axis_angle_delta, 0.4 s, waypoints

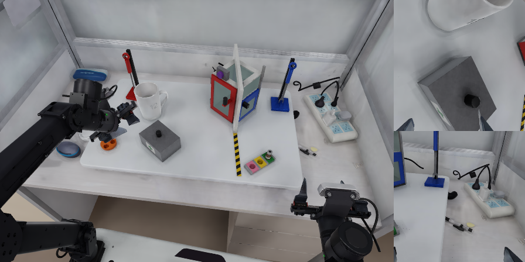R 243 -293 102, 100 2 -9, 3 -99 10, 88. L 328 261 133, 58 -27 -77, 37 -75 54, 53. Camera -110 -37 710, 61 13 -78, 18 -98 -2

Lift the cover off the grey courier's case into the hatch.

right position: 0.0 0.0 0.0
left position: 0.5 -2.2 -0.6; rotation: 0.51 -0.30 -0.81 28.2; gripper: 5.4
